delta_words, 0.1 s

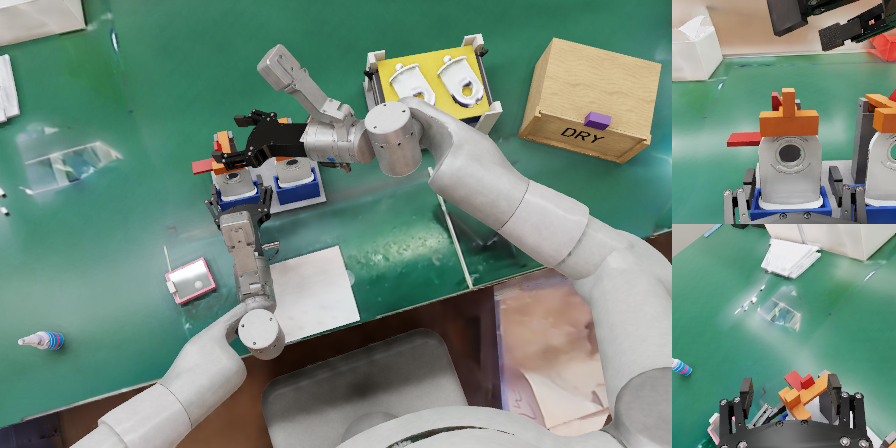R -152 835 332, -89 41 18, 33 34 88, 70. L -164 960 292, -22 20 96, 97 -1 23, 70. Camera 1036, 0 97 23, 100 0 0

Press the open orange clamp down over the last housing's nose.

R right 31 up 5 near 1 tipaway 0 open 1 L left 2 up 4 away 1 tipaway 1 open 1
